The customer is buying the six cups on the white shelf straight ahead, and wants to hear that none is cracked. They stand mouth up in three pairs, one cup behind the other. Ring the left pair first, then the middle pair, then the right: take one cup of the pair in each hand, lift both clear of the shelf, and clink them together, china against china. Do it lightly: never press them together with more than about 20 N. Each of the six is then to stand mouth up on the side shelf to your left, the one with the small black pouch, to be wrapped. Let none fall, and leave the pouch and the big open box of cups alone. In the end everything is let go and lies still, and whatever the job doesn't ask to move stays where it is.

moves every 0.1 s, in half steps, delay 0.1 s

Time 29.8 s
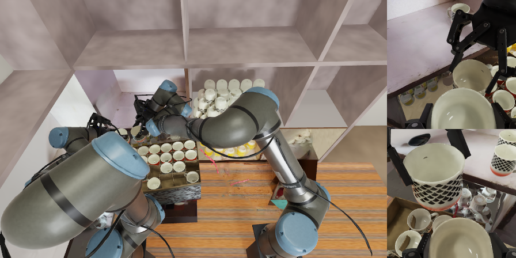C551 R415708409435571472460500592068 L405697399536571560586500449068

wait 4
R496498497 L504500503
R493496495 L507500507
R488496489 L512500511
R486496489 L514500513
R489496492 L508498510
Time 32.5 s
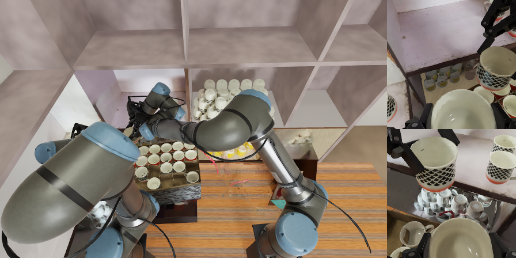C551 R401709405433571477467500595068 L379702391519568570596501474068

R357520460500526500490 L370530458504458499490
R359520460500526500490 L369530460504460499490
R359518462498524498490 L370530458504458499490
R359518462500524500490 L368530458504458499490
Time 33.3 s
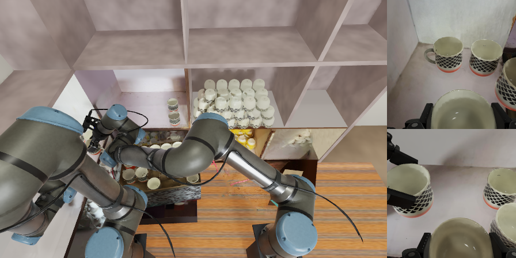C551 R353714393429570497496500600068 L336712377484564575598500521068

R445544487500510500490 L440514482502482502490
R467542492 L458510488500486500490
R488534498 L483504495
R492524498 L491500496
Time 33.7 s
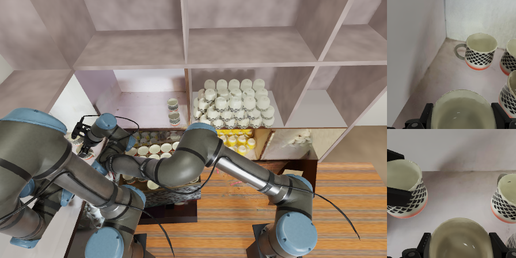C551 R343721390429570501502500600068 L325714374475564573595500533068

R498514500
R500508498
R500504498
R500504498
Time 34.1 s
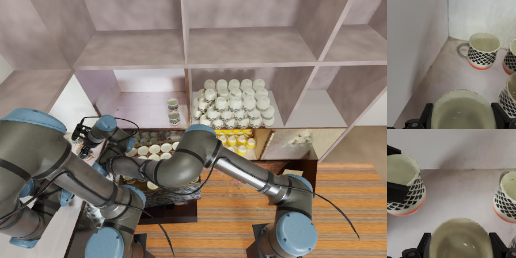C551 R343723391429570501502500600068 L325714374475564573595500533068

hold
hold
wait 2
R500502500500500498520
R500502500500500498520
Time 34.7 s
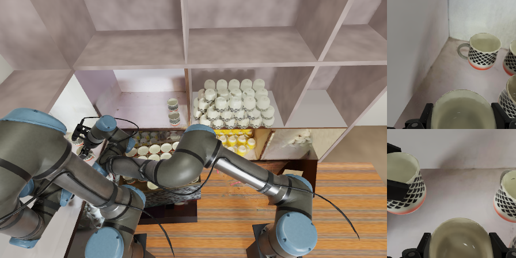C551 R343723390429571501502500600068 L325714374475564573595500533068

R514492501500500500520
R529484499500500500512
R559462501
R578442505
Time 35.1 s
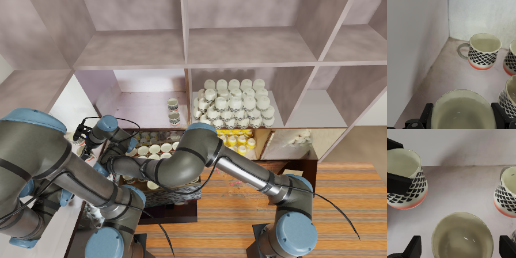C551 R346722390430571501502500600088 L325714374475564573595500533068

R587442515500510500500
R581452524500518500500
R565470545500534500500
R556482560500544502500
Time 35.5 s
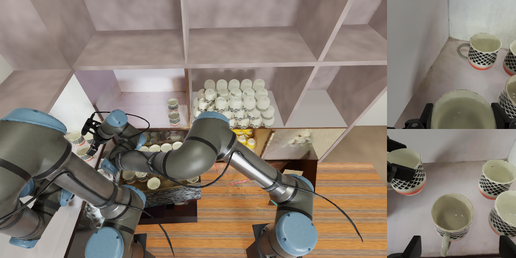C551 R360714393430571506509500600088 L325714374475564573595500533068

R550490577500558502500
R553494582500562500500
R557494584500566500500
R557496582500566500500
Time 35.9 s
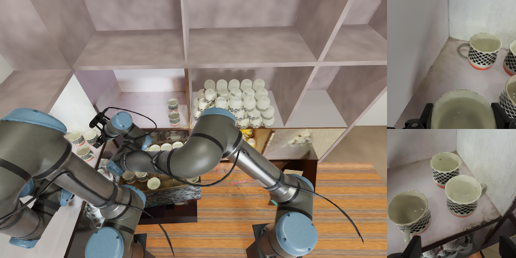C551 R370713406436571530543500590088 L325714374475564573595500533068

R565494576500568500500
R570496569500568500500
R578496560500568500500 L498500502500494500490
R581496555502568500500 L495502503500488500490
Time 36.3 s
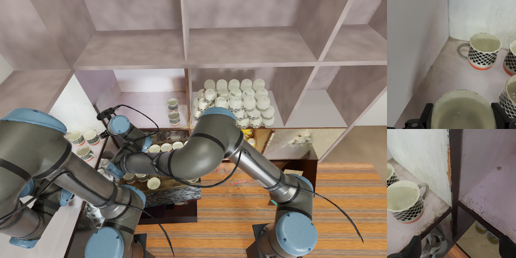C551 R382713420455571554576500565088 L325714374475564573594500533068

R585494547500568500500 L492502511500468500490
R590494542500568500500 L491506515500456500490
R593494536500568500500 L488506518500438500490
R596494531502568500500 L484508517500432500490
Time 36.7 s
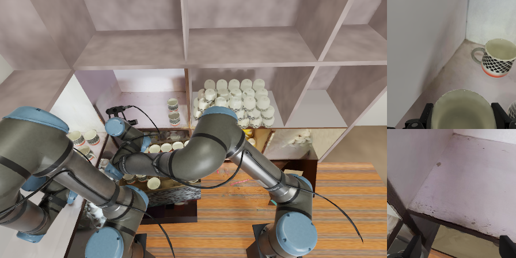C551 R400713429485571569598500522088 L322714375457563564583501556068

R597494527502568500500 L482506521502426498490
R599494525500566500500 L482504521502426500490
R601492528500566500500 L482504519500426500490
R601494528500568500500 L484506519500426500490
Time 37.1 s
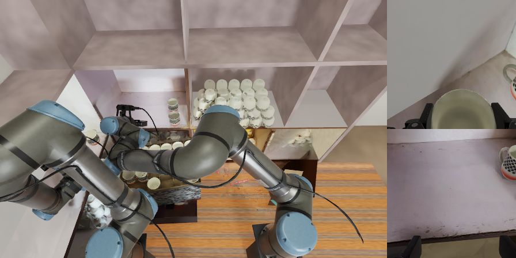C551 R415713433511571569599499485088 L319714378434563542554500584068

R599494525502568500500 L484506517500428498490
R599498525502568500500 L486506518500430500490
R599502523502566500500 L489516514500442500490
R597502525500564500500 L491526515500452500490
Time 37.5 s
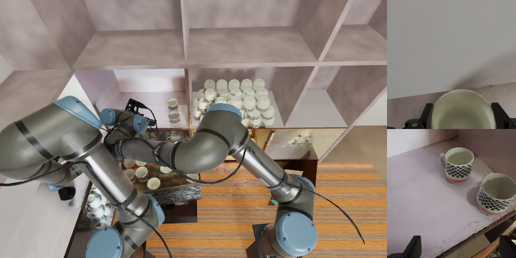C551 R435712438542571557581500441088 L315715382423563505506500600068

R584502520500554500500 L495540507500472500490
R570502518500546500500 L499540506500484500490
R547502511500532500500 L502536500
R533502508500522500500 L502522502
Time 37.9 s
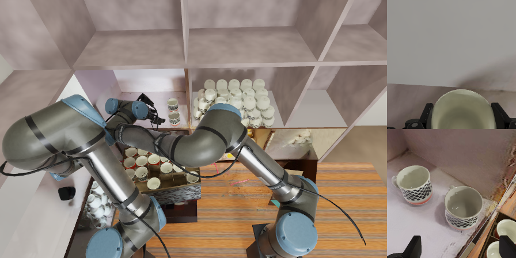C551 R447712441556571544561500421088 L314721382423563495493500600068

R516500503498510500500 L502512502
R508500502 L502506500
L502504500
hold
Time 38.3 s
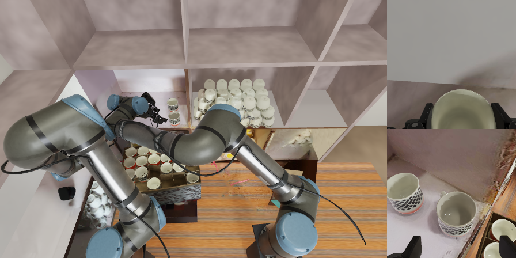C551 R450712441559571539556500417088 L314723383423563495493500600068

hold
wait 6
R513510509 L500500500500500500520
R525520517 L500500500500500500520
R552540537 L510494502500500500520
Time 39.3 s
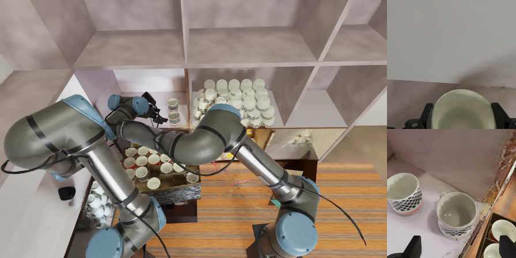C551 R451713442559571539556499417088 L315723383423563495493500600071

R566546548 L520488502500500500514
R566544548 L548468503
R550532536 L566454505
R528516522 L574448506
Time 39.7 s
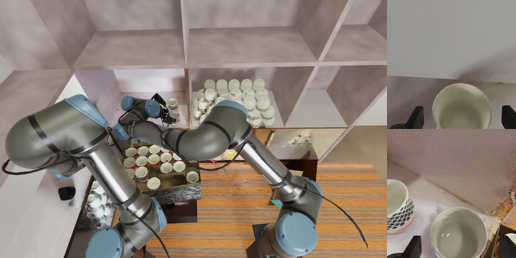C551 R463723450559571539556499417088 L322719383423563495493500600088

R518508514 L566454505
R507500505 L548466503
R504496503 L532474502
R500494500 L514488501
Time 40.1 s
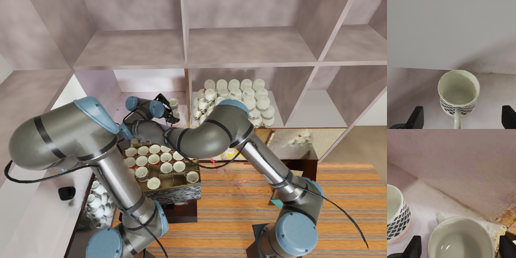C551 R465724452559571539556499417088 L331713384423563495493500600088

R500494502 L506492501
R500494502 L500498500
R500494502
R500496500
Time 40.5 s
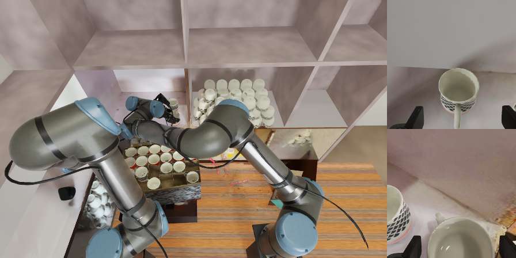C551 R465724452559571539556499417088 L332712384423563495493500600088

hold
hold
hold
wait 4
R500500500502498500460
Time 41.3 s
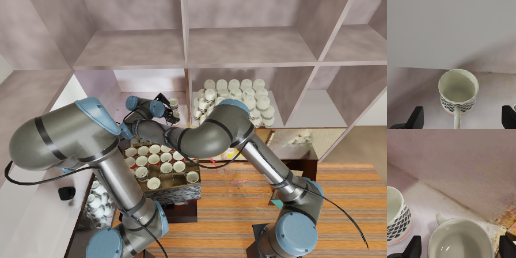C551 R465724452559571539556499417088 L332712384423563495493500600088

R498498500502498500460
R498498500500500500460
R498498500500500500461
R498490498500500500462 L509500506500506500500
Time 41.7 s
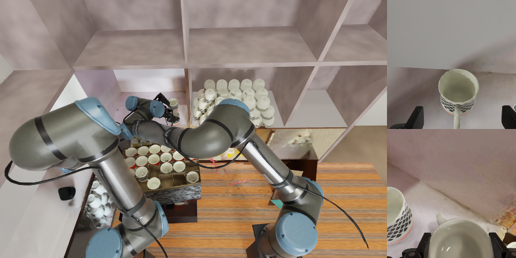C551 R465723452559571540556500417068 L332712384423563495493500600088

R498478498500498500462 L520500514500510498500
R494456489500486500462 L546500533500524498500
R494454478500476500490 L568500548498534498500
R501468465500454500490 L590502562498548498500
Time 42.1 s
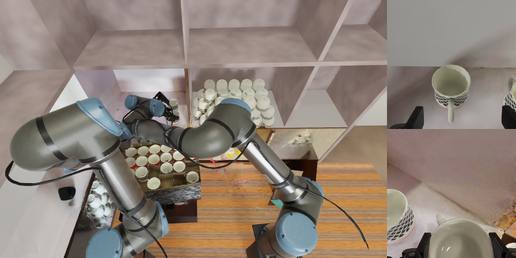C551 R465719451557571542560500420068 L337712388423564502502500600088

R506482460500442500490 L599502568498552498500
R511494453500428500490 L606502574500556498500
R512492451500428500490 L606502574500554498500
R510494449500426500490 L606502574498554498500
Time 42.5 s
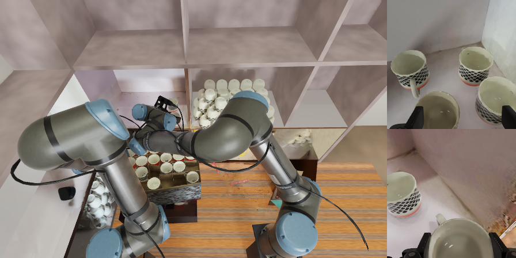C551 R466717443538571560584500446068 L354712400428565526534500594088

R510496449500426500490 L604502571498554498500
R510498449500426500490 L606500572498556498500
R510498449500426500490 L606502572498554498500
R510496449500426500490 L608502572498554498500
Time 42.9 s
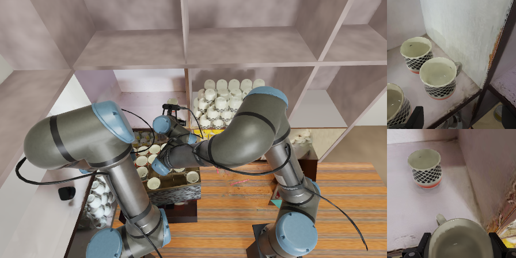C551 R468717434507571570600500490068 L372712413442566548563500577088

R512496449500426500490 L606502572498554500500
R512496449500426500490 L604502571498556500500
R512498447500426500490 L606502574496554499500
R510498447500426500490 L606504572496554497500
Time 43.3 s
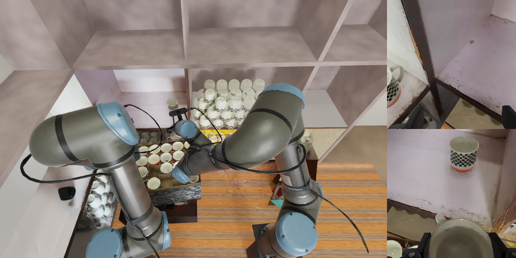C551 R470717425475571566593500536068 L391711426461567564586500552088

R512498447500428500490 L609506570496554497500
R512498447500426502490 L607506570498556500500
R513498445500426502490 L609504570498554500500
R512498447502428502490 L607504570498554500500
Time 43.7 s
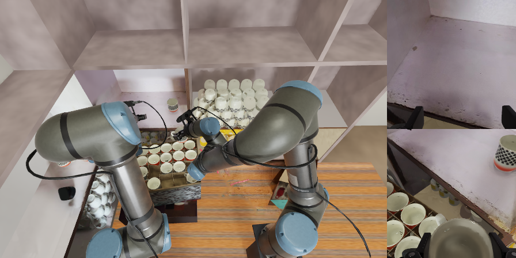C551 R472717415448571547567500574068 L410711439485568572598500520088

R512496447502432500490 L607504570496554499500
R512498458500442500490 L607506570496556499500
R509498463500450500490 L607506568496554501500
R506498479500468500490 L605506565498554502500
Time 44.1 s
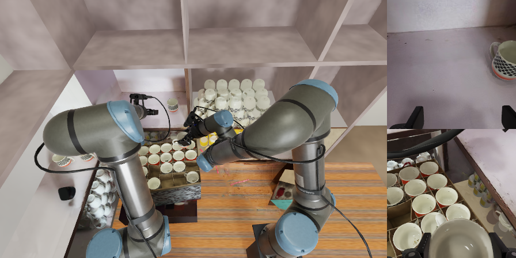C551 R474717406433571522532500595068 L429711452510569571599500486088

R503498484500478500490 L602504565498552502500
R501496494500492500490 L587506554498544500500
R500496498 L575506545498536500500
L550506528498524500500
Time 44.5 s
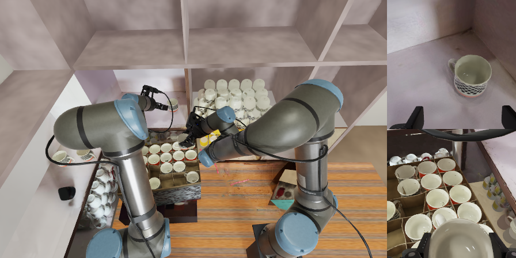C551 R475717403431571513519500598068 L445711463530570565590500457088

L535504519498518500500
L517506507498508500500
L510506502
L504506499
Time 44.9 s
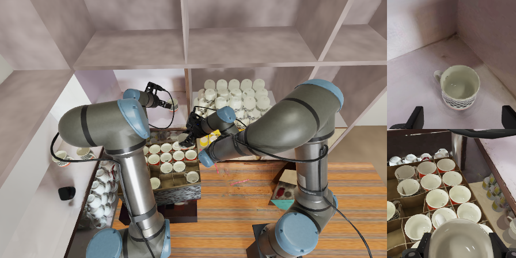C551 R475717403431571513519500598068 L451711467537570561586500448088

L502506498
L502506498
L502506498
L502504498
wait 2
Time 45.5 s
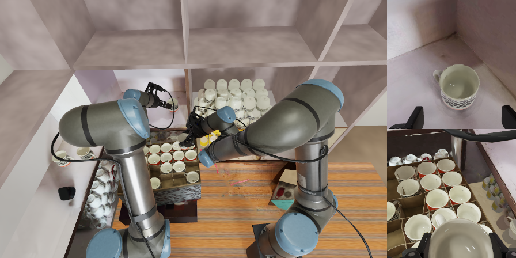C551 R475716403431571514519500598068 L451712466537571561586500448088

hold
L508510512
L515520525
L530540553
L540552569
L540550567
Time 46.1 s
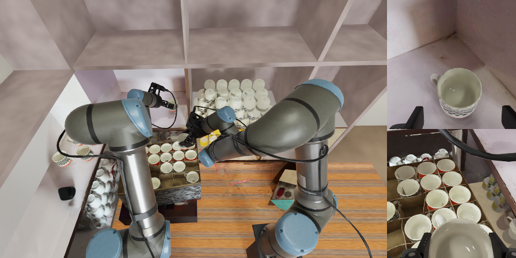C551 R475716403431571514519500598068 L456718474537571560586500448088

L532538553
L518520532
L512514521
L502504509
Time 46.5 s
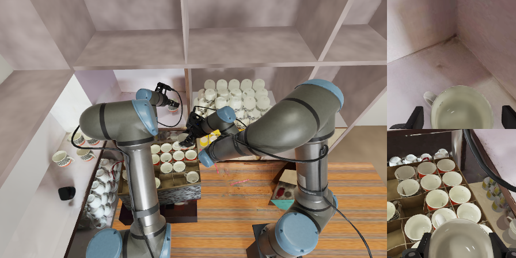C551 R475716403431571514519500598068 L460724481537571560586500448088

L501502504
hold
hold
hold
L500498502500500500460
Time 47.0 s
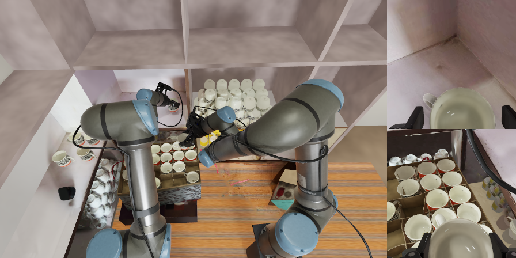C551 R475716403431571514519500598068 L460724481537571560586500448088

L500498502500500500460
L500498502500500500460
L498500502500500500460
L496484497500500500464
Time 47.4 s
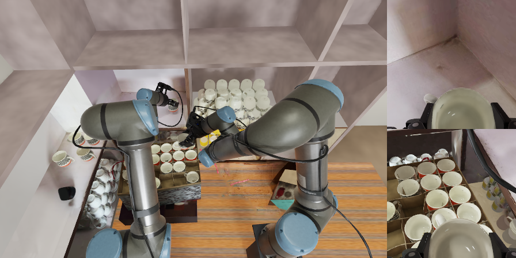C551 R475716403431571514519500598068 L460724481537571560586500448067

L495468493500500500464
L483450462500502500464
L472442435500506500490
R492500498500496500490 L452448391500510500490
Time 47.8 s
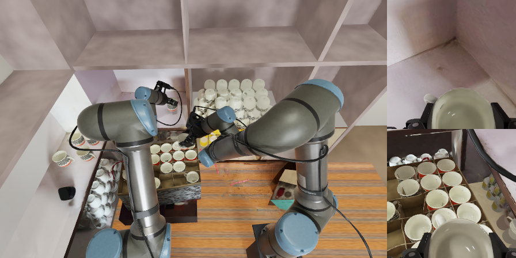C551 R475716403431571514519500598068 L459719478537571560585500448067

R487498495500492500490 L444456369502514500490
R470496488500482500490 L437464351502514500490
R461496480500474500490 L437462351502516500490
R442494474500462500490 L436464349500514500490
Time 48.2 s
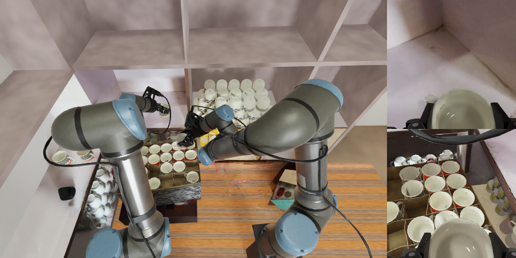C551 R472715402430571509513500599068 L449712454542571557581500441067

R433492469500456500490 L436464349500516500490
R423490467500452500490 L438466349502514500490
R423490465500452500490 L438466349502516500490
R423490465500450500490 L438466349502514500490
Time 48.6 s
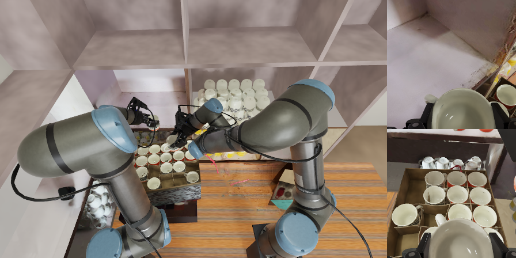C551 R458713396430571487482500598068 L436706423548571552574500433067

R421490464500450500490 L436466349500516500490
R421490464500450500490 L439466352500514500490
R423490467500452500490 L440468356502514500490
R431492468500456500490 L450472378502512500490
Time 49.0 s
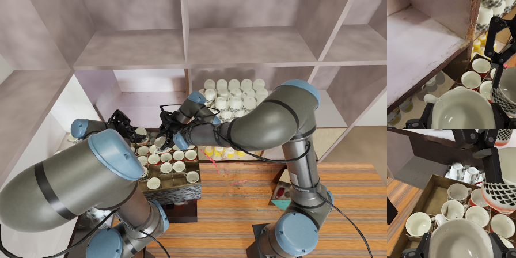C551 R446711391436571469456500590068 L426701400552571547568499426067

R436494471500458500490 L455478396502510500490
R450496476498466498490 L473484431500508500490
R457498479498472500490 L481490453
R474500487498484500490 L493496482
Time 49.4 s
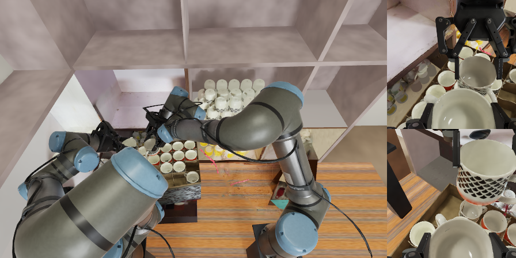C551 R435709386446571455436500576068 L419697382555571544563500422067

R482502490500488500490 L493496493
R493502497
R494504497
R500504498
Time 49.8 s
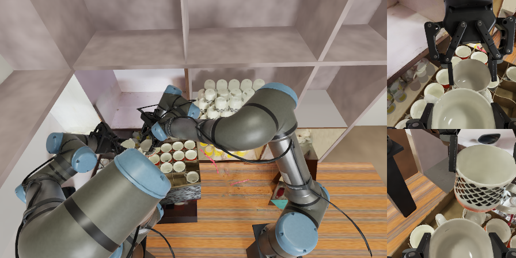C551 R432708384449571451430500572068 L418697381555571544563500422067

R500504500
R500504500
R500504500
R500504498
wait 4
R496500499 L506502501
R490500498 L509502504
R485500495 L515500507
R483498495 L517498509
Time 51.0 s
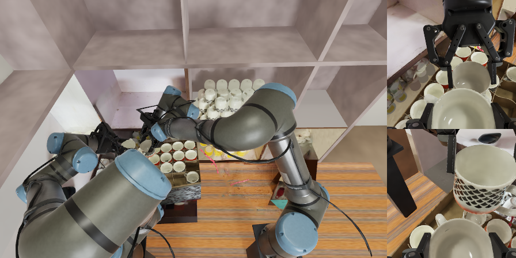C551 R431709384450571451430500572068 L419697381555571544563500422067

R489498496 L513500507
R494498499 L507500503
R502498502 L498502498
R507498505 L493500497
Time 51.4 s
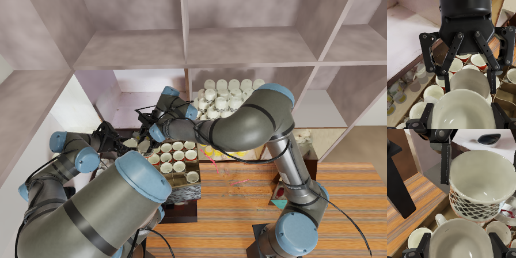C551 R429709383450571451430500572068 L421697382554571544563500422067

R513498507 L487500493
R517498507 L485498495
R513496505 L488498498
R507494503 L494498499
